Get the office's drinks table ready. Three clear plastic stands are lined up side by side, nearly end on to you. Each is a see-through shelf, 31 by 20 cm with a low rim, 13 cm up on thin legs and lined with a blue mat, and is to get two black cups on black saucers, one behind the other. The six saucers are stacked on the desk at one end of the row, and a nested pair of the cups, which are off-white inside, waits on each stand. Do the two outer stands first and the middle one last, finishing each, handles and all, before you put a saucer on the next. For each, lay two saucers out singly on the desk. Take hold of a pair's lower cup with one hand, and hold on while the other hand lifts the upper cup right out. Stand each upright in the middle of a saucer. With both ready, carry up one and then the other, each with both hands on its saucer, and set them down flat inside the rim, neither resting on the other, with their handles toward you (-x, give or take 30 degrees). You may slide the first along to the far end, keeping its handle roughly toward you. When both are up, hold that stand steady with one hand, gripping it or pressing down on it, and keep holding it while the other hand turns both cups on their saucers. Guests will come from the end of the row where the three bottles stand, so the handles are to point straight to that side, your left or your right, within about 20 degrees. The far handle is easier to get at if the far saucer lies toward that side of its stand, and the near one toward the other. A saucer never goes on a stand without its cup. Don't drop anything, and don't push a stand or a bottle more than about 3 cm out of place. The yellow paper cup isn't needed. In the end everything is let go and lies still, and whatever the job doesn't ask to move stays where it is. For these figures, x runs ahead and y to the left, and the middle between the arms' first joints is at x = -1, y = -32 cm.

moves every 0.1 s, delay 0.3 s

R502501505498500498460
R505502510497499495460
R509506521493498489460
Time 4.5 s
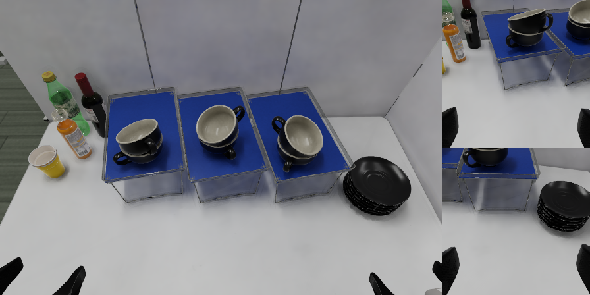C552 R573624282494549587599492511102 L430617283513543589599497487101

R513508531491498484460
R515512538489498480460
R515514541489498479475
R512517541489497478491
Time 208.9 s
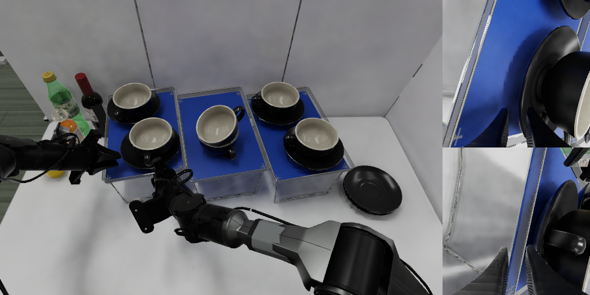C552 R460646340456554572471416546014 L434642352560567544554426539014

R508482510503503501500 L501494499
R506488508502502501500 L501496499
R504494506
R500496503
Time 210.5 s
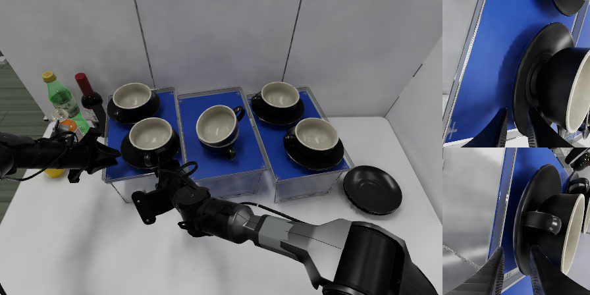C552 R462640342457551574474414544028 L434639352560567544555426538020

R491512475479498516500 L491485522502492517500
R488516481479498517500 L492487524502492517500
R486517485479499517500 L493488525503492517500
R483518488480499518500 L494489525503492517500
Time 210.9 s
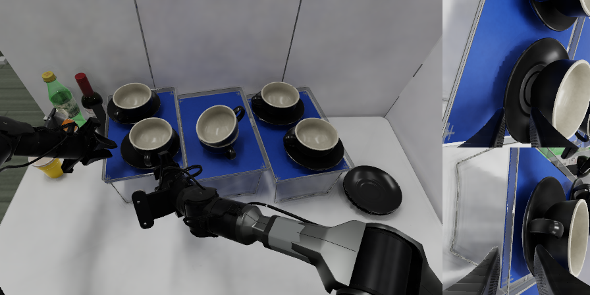C552 R461640336449557565486420558029 L432634357548575546563434541021

R481522489480500518500 L494490526503492517500
R479526491481501519500 L494493527503491516500
R479528491482502520500 L494495528503491516500
R478529492483505521500 L495496528504492516500
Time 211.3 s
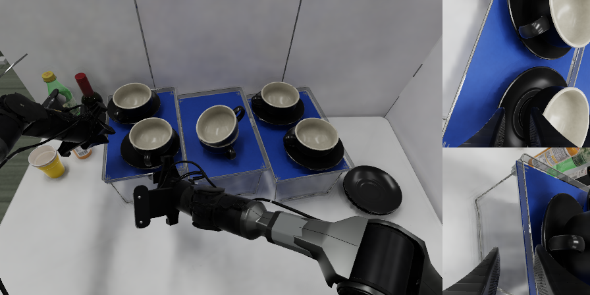C552 R456642332439557554499431572029 L430630363532580551571445543021

R478528493484508522500 L496496528504492517500
R478527497487511521500 L497496527505492516500
R478527499489513521500 L497496527505492516500
R478526498491514520500 L498497527505492516500
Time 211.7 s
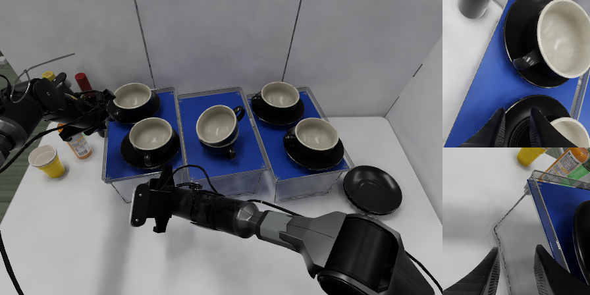C552 R450649331428552546514447583029 L429627370512583555576457548021

R479524500492515520500 L498497527505493516500
R481520504494517520500 L499500525504493516500
R483518507494518521500 L499501523504493516500
R485518509495518520500 L500504522504493516500
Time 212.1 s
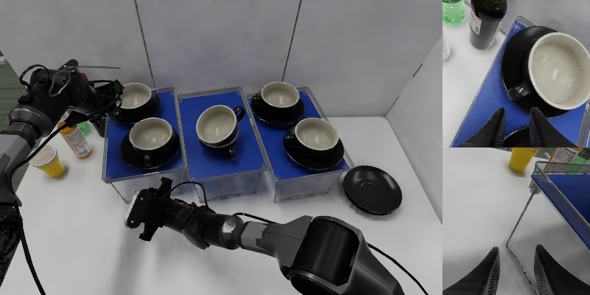C552 R443658331425542551536463585029 L428625379492580559579468553021

R487517510495517518500 L500505520504493515500
R491513507496513514500 L500505515503495512500
R493510506497511512500 L500506512502496510500
R494508505497510510500 L501507510502497508500
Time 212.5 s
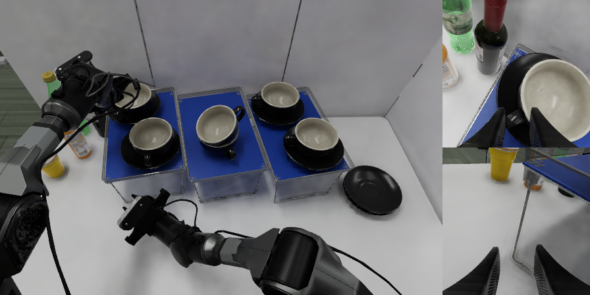C552 R437664334428531562558478578029 L427624386474574562579480558021

R494508504498509509500 L502507510502497507500
R495509502498508508500 L503508509501498507500
R496508502499506507500 L503507508501498506500
R496508502499506506500 L502507507501499505500
